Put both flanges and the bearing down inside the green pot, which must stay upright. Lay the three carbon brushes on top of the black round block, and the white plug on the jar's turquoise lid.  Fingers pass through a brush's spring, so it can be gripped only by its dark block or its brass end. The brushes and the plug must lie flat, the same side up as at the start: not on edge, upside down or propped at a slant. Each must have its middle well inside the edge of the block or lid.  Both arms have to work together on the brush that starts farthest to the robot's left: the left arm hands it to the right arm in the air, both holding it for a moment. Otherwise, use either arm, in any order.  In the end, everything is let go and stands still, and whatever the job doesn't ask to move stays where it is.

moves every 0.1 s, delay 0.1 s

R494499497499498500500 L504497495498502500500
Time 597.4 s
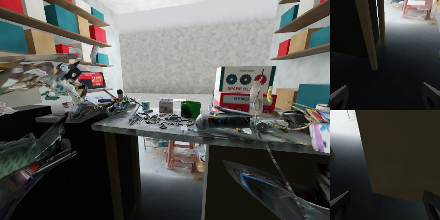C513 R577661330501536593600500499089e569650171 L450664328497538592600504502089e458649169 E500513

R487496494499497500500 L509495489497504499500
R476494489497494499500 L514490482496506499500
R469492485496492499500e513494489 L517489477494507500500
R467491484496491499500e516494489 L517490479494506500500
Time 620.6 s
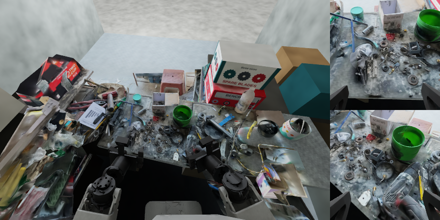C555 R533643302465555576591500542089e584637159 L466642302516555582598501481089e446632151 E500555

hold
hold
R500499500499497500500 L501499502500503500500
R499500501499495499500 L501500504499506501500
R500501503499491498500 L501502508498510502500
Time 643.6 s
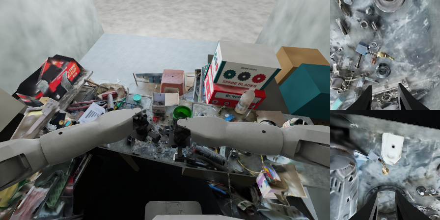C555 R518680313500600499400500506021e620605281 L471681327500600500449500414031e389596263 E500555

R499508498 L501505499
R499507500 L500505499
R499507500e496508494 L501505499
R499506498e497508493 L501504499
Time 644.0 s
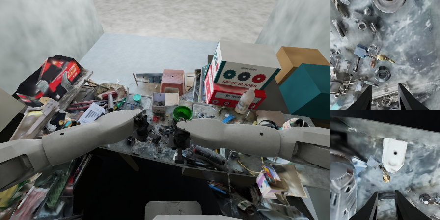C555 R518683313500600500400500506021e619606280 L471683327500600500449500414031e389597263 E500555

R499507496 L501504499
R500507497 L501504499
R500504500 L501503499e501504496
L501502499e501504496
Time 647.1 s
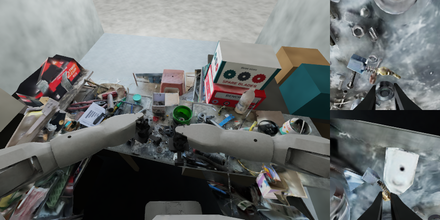C555 R519690312502600499400502505009e617612277 L472691327500600500449500414021e392601263 E500555

R498499500500500501495 L500500499500500500495
R498499500500500501495 L500500499500500500495
R498500500500500501506 L500501499500500500506
hold
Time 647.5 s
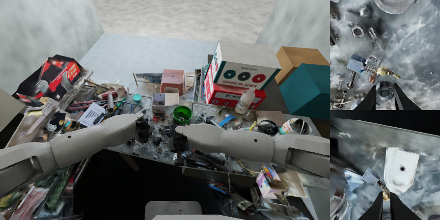C555 R519690312502600499400502505009e617612277 L472691327500600500449500414021e392601263 E500555

R498499500
R498498500
R498498500
R500500500 L500500500
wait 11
R498491500 L500493500
R498483500 L500485500
R499468501 L500470500
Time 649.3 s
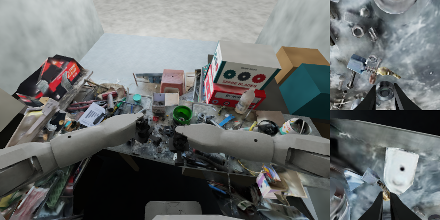C555 R518690311501600499400501504009e618611277 L472690327500600499449499414021e391600263 E500555

R500455502500501500500 L500458501
R508445509501506500500 L503445510501501500500
R516442511502511500500 L509439516502503500500
R523459511501514500500 L521451520502505499500
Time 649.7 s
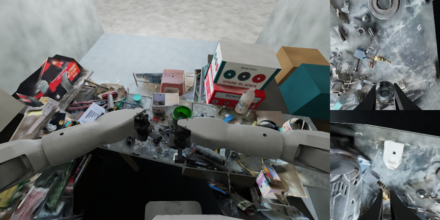C555 R520671312501600499401501512009e622606278 L473674327498600498447498415021e390596265 E500555

R524477510500514500500 L527466521502507499500
R524486508500514499500e519481500 L532475520501509499500
R515492502499508499500e513482503 L522484512500506499500
R514491506500507500500 L522490514501506499500
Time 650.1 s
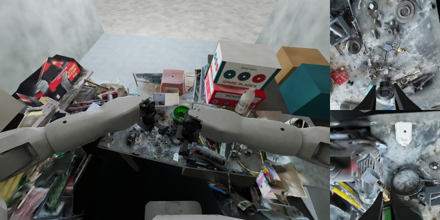C555 R529666314503600497404503528009e629601278 L484665334500600500439500421021e395594273 E500555

R515489512502511501500 L526493518501508500500
R520493509501514500500 L530493523500509500500
R516496504500509500500 L527491516501506499500
R516497504499509500500e512487499 L526492516501506500500
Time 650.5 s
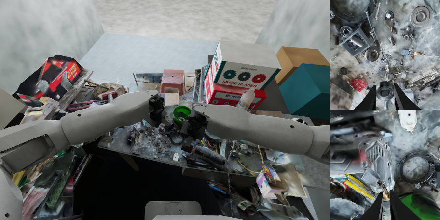C555 R535663319502600500409502542009e633598277 L493664340501600499431500428021e404595280 E500555

R518497505499512500500e513486498 L527494519501508500500
R521495509500513500500 L530494524501509500500
R524493514502515500500 L537492522501510499500
R525496511501516500500 L537492523501510499500
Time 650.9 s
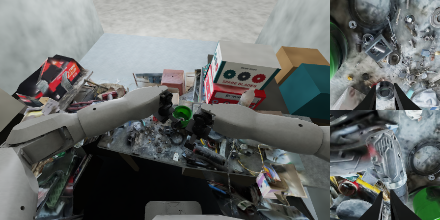C555 R541662321501600499418501557009e637595274 L503665346500600499423499436021e414596287 E500555

R522499507500513500500 L531493520501508500500
R523500506499514500500 L530493520501508500500
R525499508499517500500 L532493521501509500500e532489520
R521497508500514500500e511490494 L526493518501507500500e526488517
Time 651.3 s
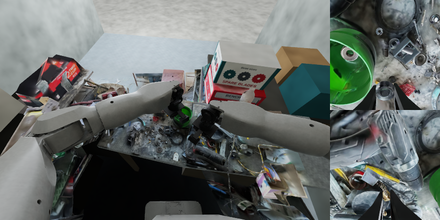C555 R550663325500600499431501573009e642594271 L514666354499600499416498446021e425595293 E500555

R524498509500514500500e512489493 L528492519501507499500
R528497510499518500500 L531494521501508499500
R520495509500513500500 L520496516501504500500
R523497509500513500500 L518504509501503499500
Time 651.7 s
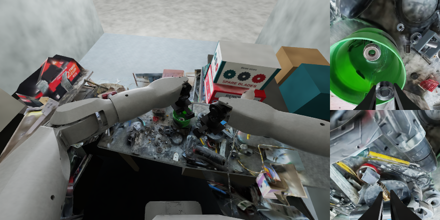C555 R559662329500600499448501585009e646591267 L523666360499600499411499454021e436594298 E500555

R526499508500517500500 L515515507500504499500
R530501509500520500500 L507523506
R534502511500520500500 L503524503
R530513510499518500500 L502523498
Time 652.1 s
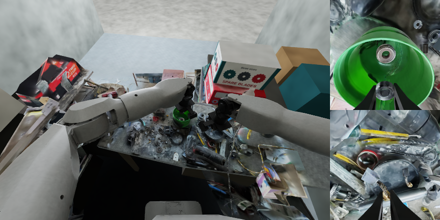C555 R569663333500600500470500595009e650591264 L526673363500600500410500457021e442596299 E500555

R523521506499515500500 L502520498
R513516502499508500500 L501510500
R503516497499503500500 L501505501
R499517499 L501504501
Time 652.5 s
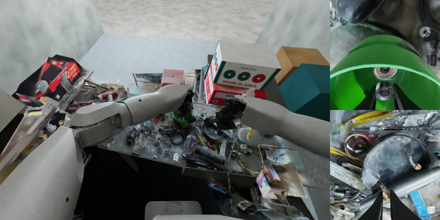C555 R576671334500600499483501599009e651592260 L526680362499600499410499457021e444599298 E500555

R499517500 L501505501
R499511499 L501503501
R499508498e496508497 L502502501
R499507500e496508497 L502501500
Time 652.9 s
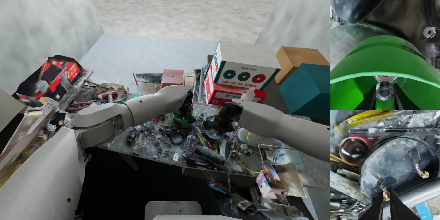C555 R576676335500600500484500599009e649595260 L526683362500600500410499457021e445599297 E500555

R498508499 L502501500
R498508497 L501501500
R499505499 L501500501
R499504500 L501500501
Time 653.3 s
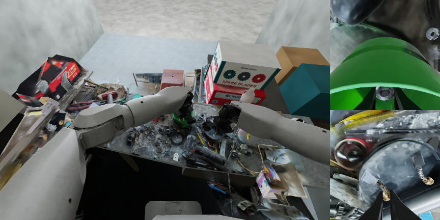C555 R576680335500600500484500599009e648597259 L527684362500600500410499457021e446600297 E500555

R499505500 L501501501
R499504500
R499501499
L501497500
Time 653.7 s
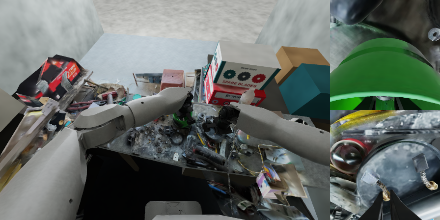C555 R576682335500600500484500599009e648598259 L527685362500600500410499457021e446600297 E500555

R499497500 L501497501
R499498500 L501497501
R499498501 L501497501
R500498501 L501497501
R499497500 L501497501
R499498500 L500497500
R499498500 L500498500
R500498500 L500498500
R499497500 L500498500
R499498500 L500498500
R500498500 L500498500
R500498500 L499498501
R500498500 L499498501
R500498500 L499498500
R500498500
R499498500 L500498501
R499498500 L500498501
R500498500 L500498500
hold
L499498500
L499498501
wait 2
R500499500499501500514 L500498500500500500514
R500498500500500500508 L499498500500500500507
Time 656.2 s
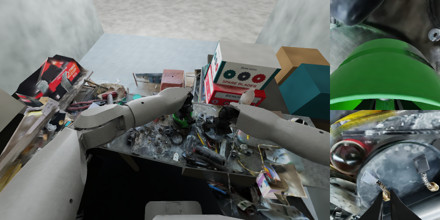C555 R576682335500600500484500599013e648598259 L527685362500600500410499457024e446600297 E500555

R499498501
R500498501
hold
L501498500
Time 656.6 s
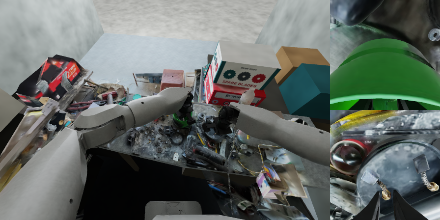C555 R576682335500600500484500599017e648598259 L527685362500600500410499457028e446600297 E500555

hold
R500491500 L500491500
R500485500 L500484500
R499473500 L500471500
R502462502 L497461503
R501460501501494500500 L496450500501500500515
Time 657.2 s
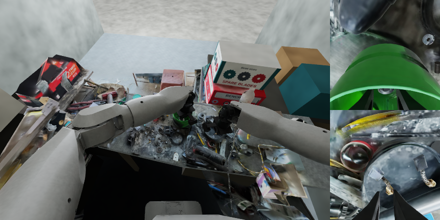C555 R575674333500600499483501599017e650595259 L528678360499600499409499458028e443598298 E500555

R500464497501488500500 L495445494501502500515
R500477495500488500531 L493464480501506499509
R501488495500490500531 L490484471501508500500
R501493496500491500519 L487496465500508501500
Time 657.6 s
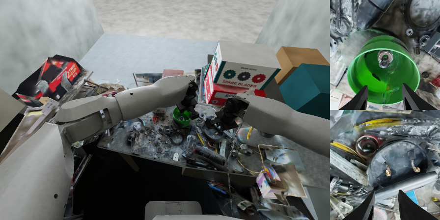C555 R574664333499600500469500595045e652590260 L528661355501600501406502465041e435592299 E500555

R501496496500495499500 L490503475499505501500
R500496496500495499500 L492501476499505500500
R500495497501494500500 L490499471500507500500
R500495496500492500500 L490498463500509500500
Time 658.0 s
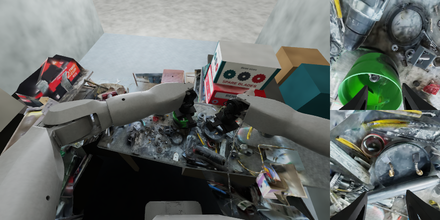C555 R574663331499600499460501592048e653589259 L525661343501600501403501474041e428593296 E500555

R501496497500495500500 L491502477499506501500
R500497498500496500500 L491502476499506501500
R500496497500495500500 L490500471500507500500
R500496497501493500500 L491498462500509500500
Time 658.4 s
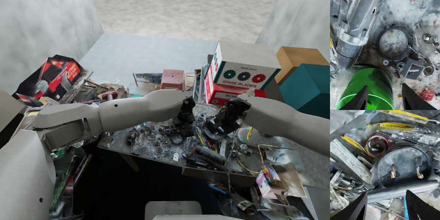C555 R574663329499600499453501588048e654588259 L523661332501600501401501484041e422593293 E500555

R501497498501496500500 L491501476499505501500
R501497498500497499500 L492502476499506500500
R500498498500495499500 L491500470499508500500
R499497498500494500500 L490498463500509500500
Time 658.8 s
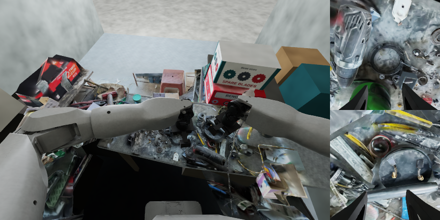C555 R574663328500600499448501585048e654588258 L520661321501600501400501494041e417593290 E500555

R499497498500497500500 L492501476500505501500e489507488
R500498499500497500500 L492505476499505500500e490511486
R501498498500496500500 L492509470499507500500
R501498497500496500500 L491509466499508500500
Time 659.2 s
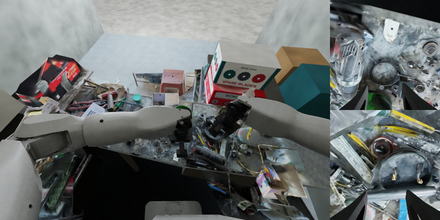C555 R573663327499600499443501582048e655588258 L517663311500600501400500504041e413596286 E500555

R501498498501496500500 L492519473499506500500
R500498498501495500500 L495524481499504500500e496519482
R500498498500497499500 L496520488499503501500e498520483
R500497499500498500500 L496522489
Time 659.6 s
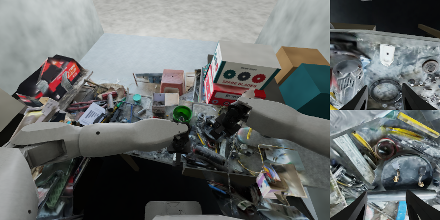C555 R574663326500600499439501579048e655587258 L516670302501600501401501511041e410600281 E500555

R500497500500498500500 L497521494
R500497500 L498517500
R500498500500498500500 L499510500e501511490
L499509499e501512488
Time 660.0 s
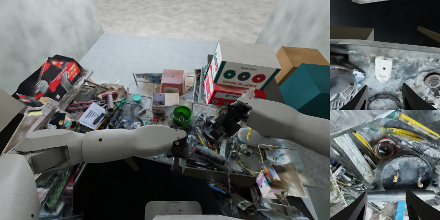C555 R574662326499600499437501578048e655587258 L515676302500600501401500511041e410604278 E500555

L500511496
R500498500 L498512496
R500498500 L500508499
R500498500 L501505499
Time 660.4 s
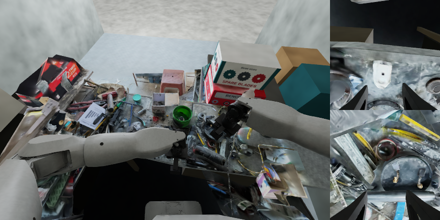C555 R573662326499600498436501577048e655587258 L514680301499600500401499511041e411608275 E500555

L501505500e502507493
R501498500 L501506499e502509492
R501498500 L501507496
L500504496
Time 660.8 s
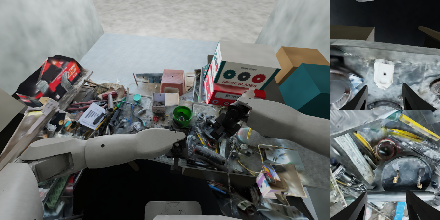C555 R574662326499600499436501577048e655587258 L515682301500600500401500511041e411609274 E500555

hold
hold
hold
L500503501
L501508501
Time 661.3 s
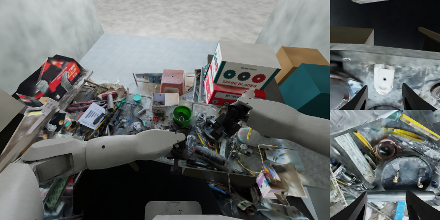C555 R574662326499600499436501577048e655587258 L514683301500600500401500511041e411610273 E500555

L500512501
L501513499
L500510498e502507492
L500509499e502508491
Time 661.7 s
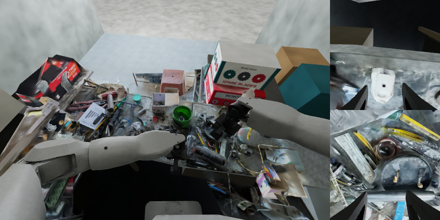C555 R574662326499600499436501577048e655587258 L514688302499600500401499511041e412612272 E500555

L500511497
L500511498
L501510499
L501510499
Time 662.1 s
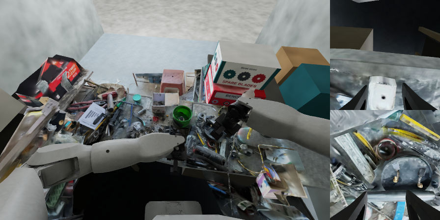C555 R574662326499600499436501577048e655587258 L514691302499600500401499512041e413614271 E500555

L501507499
L500504499
L500502498
L500501498
L500500499500499499495
L500500499500499499495
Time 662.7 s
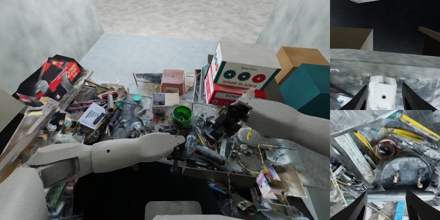C555 R574662326499600499436501577048e655587258 L515691302500600500401500512040e413614271 E500555

L499500498500499500492
L500500498500499500492
L500500498500500500492
L500500498500500500492
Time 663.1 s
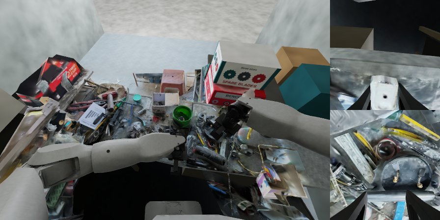C555 R574662326499600499436501577048e655587258 L515691302500600501401500512028e413614271 E500555

L499500498500500500492
L499500498500500500492
L499500498500500500495
L499500498500500500495
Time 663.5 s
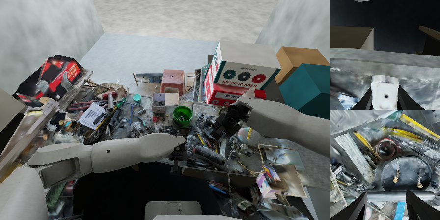C555 R574662326499600499436501577048e655587258 L515691302500600501401500512026e413614271 E500555

L499500498500500500506
hold
L500501498
hold
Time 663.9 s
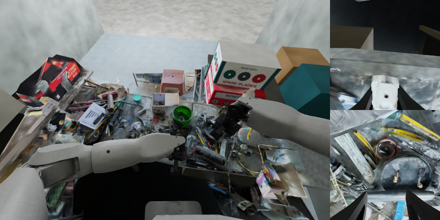C555 R574662326499600499436501577048e655587258 L515691302500600501401500512026e413614271 E500555

L500500500
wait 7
L500492500
L500484500
L500471501
L499460503
L499464507
R495499499500499500500 L496464514503498500500
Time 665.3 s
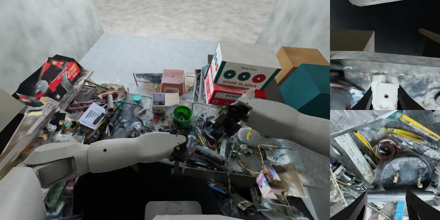C555 R574662326499600499436501577048e655587258 L516681300501600500401501513026e412612272 E500555

R490499498500498500500 L493463514502497501500
R487499498 L491460515501496500500
R489498499 L494470514501497500500
R484498498501498500500 L488478522501495500500e491478512
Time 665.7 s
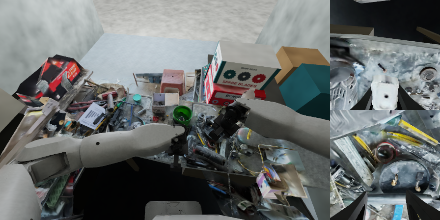C555 R570662325499600498435501576048e654588259 L513669305500600501400500508026e409607274 E500555

R479498497501497500500 L483482527501492501500e489476512
R473498496500496500500 L478479536502490501500
R478498497500497500500 L483481531503493501500
R475498498500496500500 L484489526501493501500
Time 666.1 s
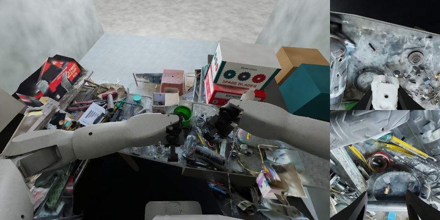C555 R562663324500600499432501573048e650590263 L507664315500600502400500498026e406601277 E500555

R470498496500496500500 L481495528500491501500e493485505
R465498495500495500500 L478496534500489500500e492483505
R470498497500496501500 L481493529501492501500
R471498497500496501500 L482490531502492501500
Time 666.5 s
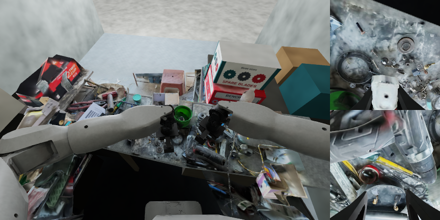C555 R551663322500600499427501569048e644594268 L500665323499600500401499486026e403598278 E500555

R469498496500496500500 L482493531501491500500
R464498495500495500500 L479494534501489500500
R469498496501496501500 L483494527501492500500
R471497497501496501500 L484493527501492500500
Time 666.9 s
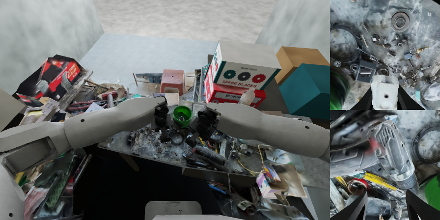C555 R539662320499600499423500564048e637597274 L494665334499600500403499475026e402596278 E500555

R470498496500496500500e480498519 L482493530500491500500
R465499496500496500500e475498523 L479493535500490500500e500489507
R470495499500496500500 L485492528501493501500
R470494499501496501500 L485491528502492501500
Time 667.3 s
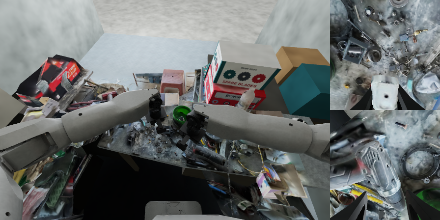C555 R528663318500600499420501560048e630598279 L487665344499600500407499464026e402594279 E500555

R468497497501496500500 L483492531501491500500
R465500494500496500500 L479494534500489500500
R471499495499496500500e478496517 L485493526501493500500
R471498496500496500500e478493518 L488491527501493500500
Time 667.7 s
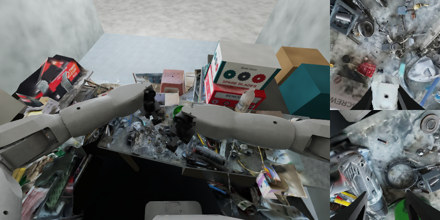C555 R517663315500600498416501555048e621599285 L478665354498600500412498453026e402592281 E500555

R469496500501496500500 L487492530501492500500
R463496500501496501500 L483493535501490500500
R470497496500496501500 L488491526501492499500
R474503495500496500500 L488491526500492499500
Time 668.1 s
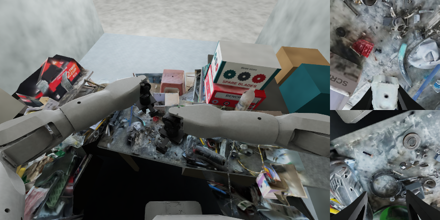C555 R505663315499600499414500551048e611599290 L472665364498600500418499443026e404592283 E500555

R475509497500497500500e477501509 L486492529500492500500
R471512497500497500500e473503509 L483492535501490500500
R476506497500497500500 L489491526501493500500
R482510497 L489491526501493499500
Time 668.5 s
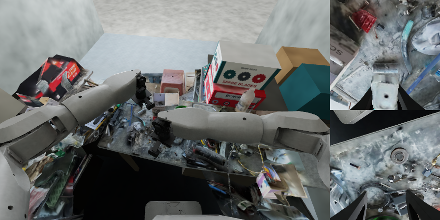C555 R497667313501600499412502547048e603601293 L465665375498600500425499434026e408591286 E500555

R487518498500498501500 L486492530500492499500
R490525500 L484493535500490500500
R494518496 L491490524501494500500
R496516496 L493491523501494499500
